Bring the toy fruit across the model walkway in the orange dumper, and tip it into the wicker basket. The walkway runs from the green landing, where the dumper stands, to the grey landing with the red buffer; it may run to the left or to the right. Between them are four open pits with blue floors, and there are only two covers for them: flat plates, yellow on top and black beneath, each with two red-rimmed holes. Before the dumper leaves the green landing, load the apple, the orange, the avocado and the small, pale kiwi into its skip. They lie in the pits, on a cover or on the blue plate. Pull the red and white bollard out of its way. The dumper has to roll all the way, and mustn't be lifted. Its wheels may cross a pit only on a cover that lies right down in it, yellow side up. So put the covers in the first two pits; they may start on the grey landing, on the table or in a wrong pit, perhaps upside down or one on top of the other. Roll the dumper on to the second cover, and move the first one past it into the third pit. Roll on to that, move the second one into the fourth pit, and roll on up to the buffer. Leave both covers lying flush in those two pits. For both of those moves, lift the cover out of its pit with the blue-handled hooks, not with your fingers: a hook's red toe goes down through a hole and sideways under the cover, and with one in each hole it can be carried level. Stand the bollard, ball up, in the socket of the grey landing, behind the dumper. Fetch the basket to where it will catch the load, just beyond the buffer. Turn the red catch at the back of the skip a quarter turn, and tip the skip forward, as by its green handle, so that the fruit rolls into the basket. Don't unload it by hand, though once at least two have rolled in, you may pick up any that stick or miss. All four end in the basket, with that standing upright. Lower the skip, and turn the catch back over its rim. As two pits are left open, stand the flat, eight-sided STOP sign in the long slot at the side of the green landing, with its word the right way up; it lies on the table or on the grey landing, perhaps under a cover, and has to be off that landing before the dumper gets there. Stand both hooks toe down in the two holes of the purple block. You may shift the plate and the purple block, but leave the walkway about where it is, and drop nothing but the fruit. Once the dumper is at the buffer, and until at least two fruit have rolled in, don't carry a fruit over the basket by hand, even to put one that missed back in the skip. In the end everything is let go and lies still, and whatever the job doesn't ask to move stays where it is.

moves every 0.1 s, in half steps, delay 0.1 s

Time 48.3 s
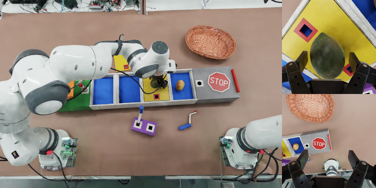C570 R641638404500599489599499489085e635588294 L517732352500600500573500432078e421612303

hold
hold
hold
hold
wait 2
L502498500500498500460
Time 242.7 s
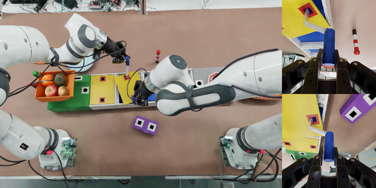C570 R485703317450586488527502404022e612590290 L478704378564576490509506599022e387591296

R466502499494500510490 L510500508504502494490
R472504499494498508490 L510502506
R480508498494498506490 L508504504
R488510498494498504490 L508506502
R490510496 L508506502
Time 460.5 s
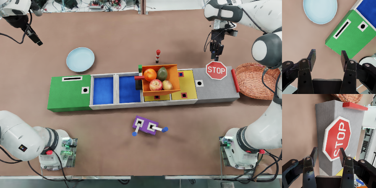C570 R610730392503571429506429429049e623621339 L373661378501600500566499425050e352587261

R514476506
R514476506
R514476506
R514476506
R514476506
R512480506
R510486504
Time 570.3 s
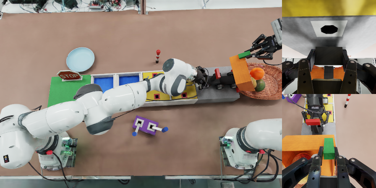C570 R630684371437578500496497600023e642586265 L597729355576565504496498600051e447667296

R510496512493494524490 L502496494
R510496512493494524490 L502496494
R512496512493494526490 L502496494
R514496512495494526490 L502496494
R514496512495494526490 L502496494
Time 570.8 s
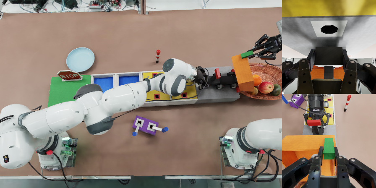C570 R633683371431573499496498600023e643586269 L597729355576565504496498600051e447667296

R508496512496496522490 L502496494
R504496512496496518490 L502496494
R500496512496496516490 L502496494
R498496512496496514490 L502496494
R496496512496496514490 L502496494
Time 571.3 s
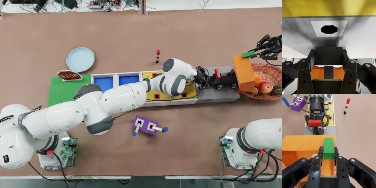C570 R634683371429570498496498600023e643586273 L597729355576565504496498600051e447667296

R496496512496496514490 L502496494
R496496512496496514490 L502496494
R496496512496496514490 L502496494
R496496512496496514490 L502496494
R496496512496496514490 L502496494
R498498512498496512490 L502496494
R498498512498498508490 L502496494
R498498512 L502496494
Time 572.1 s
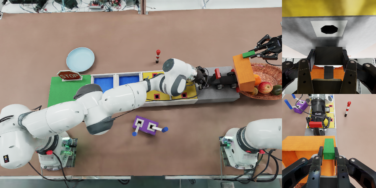C570 R634683371425566496494499600023e643586275 L597729355576565504496499600051e447667296

R498498512 L502496494
R498498512 L502496494
R498498512 L502496494
R490498512500502496490 L502496494
R482498512500502490490 L502496494
R462500509503502476490 L502496494
R446504509503502462490 L502496494
R432508502505502448490 L502496494
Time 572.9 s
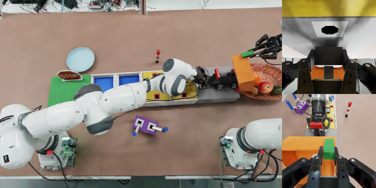C570 R631684373429570493492502600023e642586275 L597729355576565504494500600051e447667296

R424510496509504440490 L502494494
R424516490511504438490 L502496494
R426522488513504438490 L502496494
R432528488513504440490 L502496494
R436532489513504440490 L502496494
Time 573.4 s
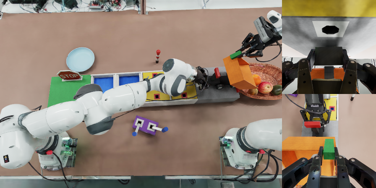C570 R618687373457590493491504600023e638586266 L597729355576565504494501600051e447667296

R440536489513504440490 L502496494
R444540491513504440490 L502496494
R450542491515504444490 L502496494
R456542491515502446490 L502496494
R472528495513502462490 L502496494
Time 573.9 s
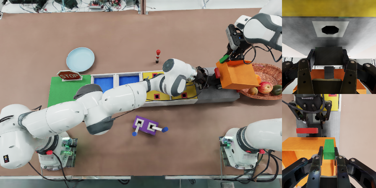C570 R607694371490599496493503600023e633586264 L597729355576565505494500600051e448668296

R476528497511500466490 L502494494
R480526502509500468490 L500494496
R484522502509500472490 L500494496
R482524504509498472490 L500494498
R484522504509498474490 L500494498
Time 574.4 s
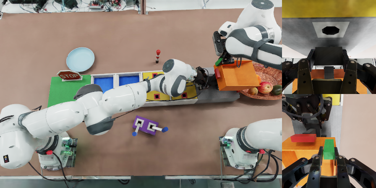C570 R603699370506600498494503600023e630586265 L597729354576565505495499600051e448668296

R488518506508498478490 L500494498
R488518506508498480490 L500494498
R490518506506498480490 L500494498
R490516506506498482490 L500494498
R492514506506496482490 L500494498
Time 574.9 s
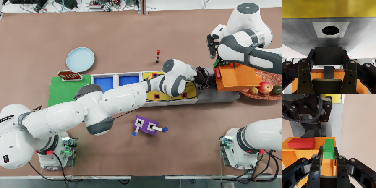C570 R601701370514599498495502600023e628585268 L597729354576565505495499600051e448668296

R492514506506496484490 L500494498
R494512506506496488490 L500494498
R496512506506496490490 L500492498
R498512506506496490490 L500494498
R498514506506496492490 L500494498
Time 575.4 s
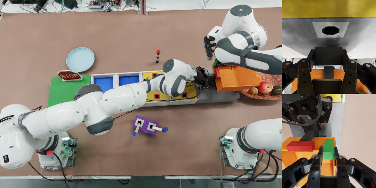C570 R601703370517598498495503600023e628585270 L597729354576565505495499600051e448668296

R498514506506496492490 L500494498
R498514506506496492490 L500494498
R498512506506496492490 L500494498
R500512506506496492490 L500494498
R500512506506496492490 L500494498
R500512506506496492490 L500494498
R500512506508496492490 L500494498
R500512506508496492490 L500494498
R500510506506496492490 L500494498
R500510506506496494490 L500494498
R502508506506496494490 L500492498
R502508506506496494490 L500492498
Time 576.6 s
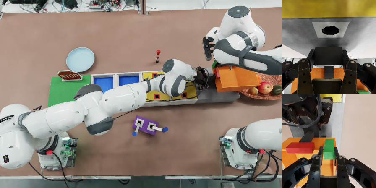C570 R600703370519598499495502600023e627585270 L597729354576565505495499600051e448668296

R502508506506496494490 L500494498
R502508506506496494490 L500494498
R502508506506496494490 L500492498
R502508506506496494490 L500492498
R502506506506498496490 L500492498
R504506506506498498490 L500492498
R502506506 L500492498
R502506506 L500494498
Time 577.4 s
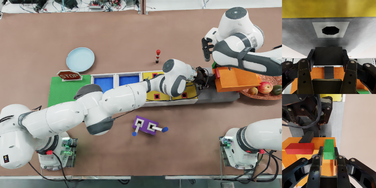C570 R600704370521598500495502600023e627585271 L597729354576565505495499600051e448668296

R502506506504498500517 L500492498
R502506506504498500517 L500492498
R502506506504498500517 L500492498
R506506500502498498510 L500492498
R512506490 L500492498
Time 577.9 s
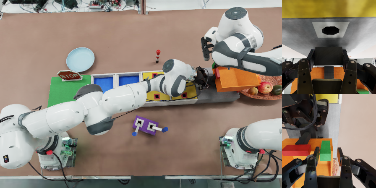C570 R599704372520598502493499600040e627585271 L597729354576565505495499600051e448668296

R512504490 L500492498
R512504490 L500494498
R512504490 L500492498
R512504490 L500492498
R512504490 L500492498
R512504490 L500492498
R510476490 L500494498
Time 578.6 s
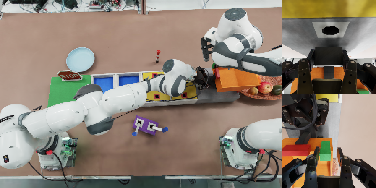C570 R599704372521598502493499600040e627585271 L597729354576565505495499600051e448668296

R508448492 L500492498
R506428492500506500494 L500492498
R506410492500510502494 L500494498
R504424484502524504494 L500492498
R498442480506538508500 L500494498
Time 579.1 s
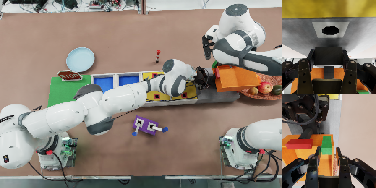C570 R601698372523597501497500600033e628585269 L597729354576565505495499600051e448668296

R493462474506550512500 L500494498
R493474468504554512500 L500494498
R495480464504556512500 L500494498
R499482464504556512500 L500492498
R501484462506556512500 L500494498
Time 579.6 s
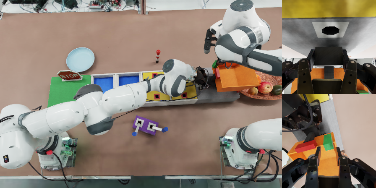C570 R600695369519598499529496596033e628586266 L597729354576565505495499600051e448668296

R503484460506556512500 L500494498
R503484458506558512500 L500494498
R501484460506558512500 L500494498
R501484460508556512500 L500494498
R499484462508556512500 L500494498
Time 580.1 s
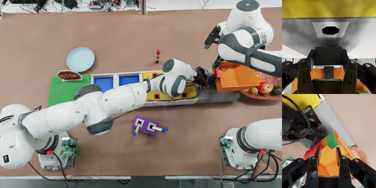C570 R600695366514599496561495579033e628586262 L597729354576565505495499600051e448668296

R499484462508556512500 L500492498
R499484464510556512500 L500494498
R499486466510556510500 L500494498
R499486466510558510500 L500494498
R497488466510558510500 L500494498
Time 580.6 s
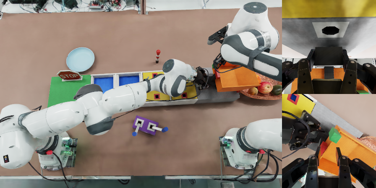C570 R600695361509599495585495552033e628587256 L597729354576565505495499600051e448668296

R497488468512556512500 L500494498
R499488470512556512500 L500494498
R499488470512556510500 L500492498
R501486472510550510500 L500494498
R499486474510546510500 L500494498
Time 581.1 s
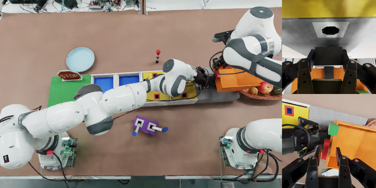C570 R599695358504600496598497520033e628588250 L597729354576565505495499600051e448668296

R498486480510530508500 L500494498
R498486486508518506500 L500494498
R498488488506510506500 L500494498
R498488490506506506500 L500494498
R498488492506504506500 L500494498
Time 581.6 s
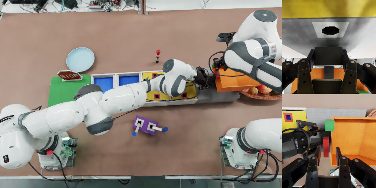C570 R600695356503600498600497508033e627590246 L597729354576565505495499600051e448668296

R496488492506504506500 L500492498
R496488492506502506500 L500494498
R496488492506502506500 L500494498
R496488492506502506500 L500494498
R496486492504502506500 L500494498
R496486490504502506500 L500494498
R496486490504502506500 L500494498
R496486490504502506500 L500494498
R494500488504502506500 L500492498
R492512484504502506500 L500494498
R494514486506502504500 L500494498
R496518488506502504500 L500494498
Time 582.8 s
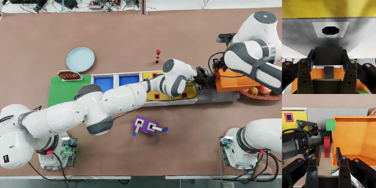C570 R599697355502600498600498507033e627590246 L597729354576565505495499600051e448668296

R498516492 L500494498
R498514492 L500494498
R496508494 L500494498
R496506496 L500494498
R494508496 L500494498
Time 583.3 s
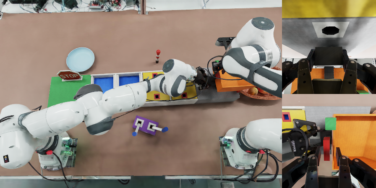C570 R599701354502600499600498506033e627590246 L597729354576565505495499600051e448668296

R494510498 L500494498
R494512498 L500494498
R494510498 L500494498
R492506498 L500494498
R492502500 L500494498
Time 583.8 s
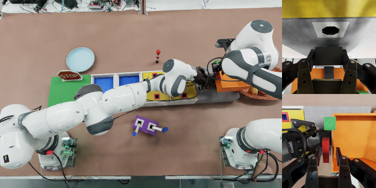C570 R600703354502600500600498506033e626590246 L597729354576565505495499600051e448668296

R490498500 L500494498
R490498500 L500494498
R490498500 L500494498
R490498500 L500492498
R490498500 L500494498
R490498500 L500494498
R492498500 L500494498
L500494498
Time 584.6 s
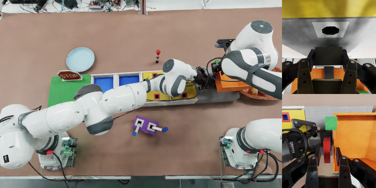C570 R599703354500600500600500505033e626590246 L597729354576565505495499600051e448668296

L500494498
L500494498
L500494498
L500494498
L500494498
L500494498
L500494498
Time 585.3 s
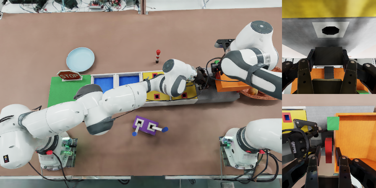C570 R598703354500600500600500506033e626590246 L597729354576565505495499600051e448668296

L500494498
L500494498
R504498500500500498466 L500494498
R502498500500500498466 L500494498
R502500498500500498468 L500494498
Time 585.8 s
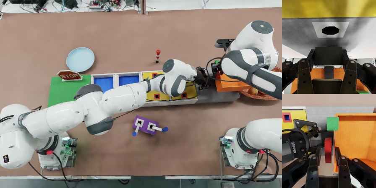C570 R598703354500600500600500506016e626590246 L597729354576565505495499600051e448668296

R504500498500500498484 L500494498
R504500498498500498485 L500494498
R504500498498500498485 L500494498
R504500498498500498485 L500494498
R504500498 L500494498
R504500498 L500494498
R504500498 L500494498
R504500498 L500494498
R504500498 L500494498
R504500498 L500494498
R504500498 L500494498
R504500498 L500494498
R504500498 L500494498
R504500498 L500494498
R504500498 L500494498
R504500498 L500494498
R504500498 L500494498
R504500498 L500494498
R504500498 L500494498
R504500498 L500494498
R504500498 L500494498
R504500498500482498490 L500494498
R504500498500464498490 L500494498
R504500498500434498490 L500494498
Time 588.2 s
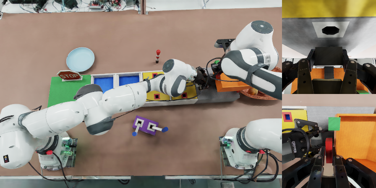C570 R598703354500600500599500512015e627590246 L597729354576565505495499600051e448668296

R504500498498412500490 L500494498
R504500500498392500490 L500494498
R502502500498380502490 L500496498
R498504500498372502490
R494504502500362502482 Le500496502
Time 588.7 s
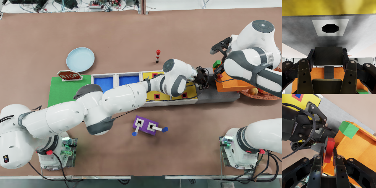C570 R600702354501600500574499567022e632589247 L597728354576565505496498600051e448667296

R494506504500362500478 Le500498502
R492506506500366500476 Le500498502
R486506508500396502485 L498500500494498500490e498498504
R486508506498416504485 L498500500492498500490e498498504
R484508504498448504485 L498502500492498500490
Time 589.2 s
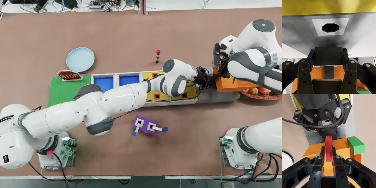C570 R601702354502600501507499600014e638589249 L597728354576564505497497600051e448667296

R484508504498470504490 L498502500492498500490
R484508504498486504490 L498502500492498500490
R484508504498492504490 L498502500492498500490
R484508502498494504490 L498502500492498500490
R484508502 L498502500492498500490
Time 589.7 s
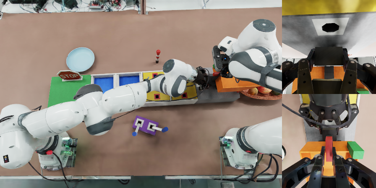C570 R601701354501600501495499600014e640589250 L597728354576564505497497600051e448667296

R484508502 L498502500492498500490
R484508502 L498502500492498500490
R484508502 L498502500492498500490
R484508502 L498502500492498500490
R484508502 L498502500492498500490
R484508502 L498502500492498500490
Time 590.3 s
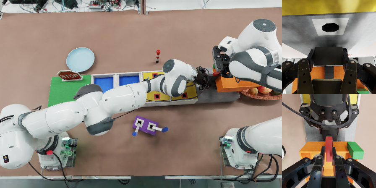C570 R601701354501600501494499600014e640589250 L597728354576564505497497600051e448667296

R484508502 L498502500492498500490
R486508504 L498502500492498500490
R486506504 L498500502492498500490
R486506504 L498500502492498500490
R486506504 L498498502494498500490
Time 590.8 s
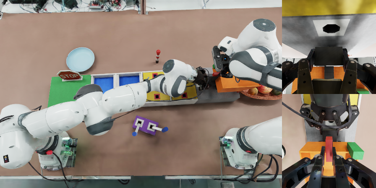C570 R600702354500600500493500600015e641588251 L597729354576564505496497600051e448667296

R488506504 L498498502494498500490
R488506504 L498498502494498500490
R488506504 L498498502494498500490
R488506502 L498498502494498500490
R488506502 L498498502494498500490
R488506502 L498498502494498500490
R488506502 L498498502494498500490
R488506502500500500525 L498498502494498500490
R488506502500500500525 L498498502494498500490
R488506502500500500525 L498498502494498500490
R492502504502502502515 L498498502
R498498510 L498498504
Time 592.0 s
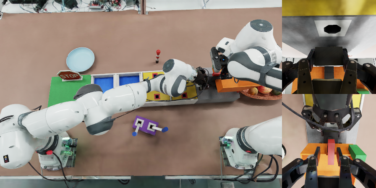C570 R599703353501600499491501600039e641588252 L597729354576565504496499600051e448667296

R500494512504506502500 L498498504
R500492512504506502500 L498498504
R500492512504506502500 L498498504
R500492512504506502500 L498498504
R500492512504506502500 L498498504
R500492512504506502500 L498498504
R500494512504506502500 L498498504
R502496510504506502500 L498498504
R504498506 L498498504
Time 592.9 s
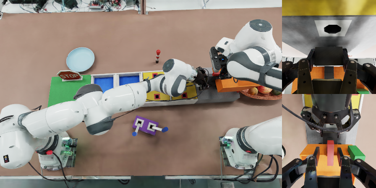C570 R598703354501600500492500600039e641588252 L597729354576564503496500600051e448667296

R504498504 L498498504
R504498502 L498498504
R504498502
R504498502
R504498502
R504498502
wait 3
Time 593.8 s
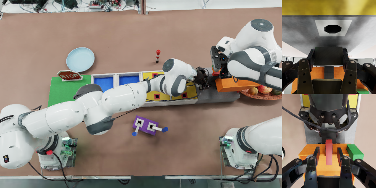C570 R599703354500600500494500600039e641588252 L597729354577564503495500600051e448667296

hold
hold
hold
hold
hold
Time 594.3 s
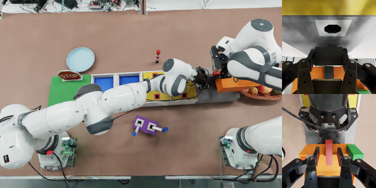C570 R599703354500600501494499600039e640588252 L597729354576564503496501600051e447667296

L498500502502500500525
L498500502502500500525
L498500502502500500525
L498504502502500502518
L496516496502500504506
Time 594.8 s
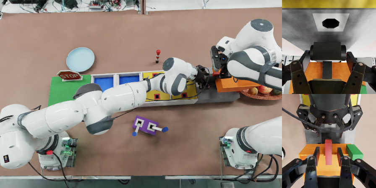C570 R599703354500600501494499600039e640588252 L598725355577563504495501600076e447666296

L496524494
L494526492
L494526492
L494526492
L496526492
L496524492
L496522492
L498518492
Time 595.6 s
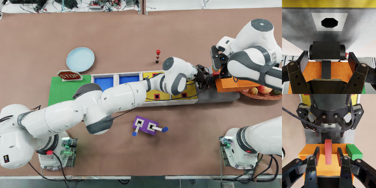C570 R599702355500600501494499600039e640588252 L597726355577564504495501600076e447666296

R502502496 L498518494
R502502498 L498516494
L498516494
L498516494
L498516494
L498516494
L498516494
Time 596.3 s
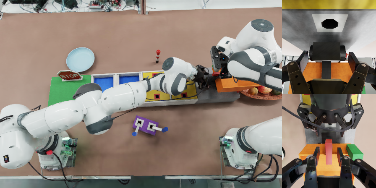C570 R599702354500600501494499600039e640588252 L597727355577564503495501600076e447666296

L500512496
L500508500
L500506502
L500506504
L500506504
L500506504
L500506504
L500506504
L500506504
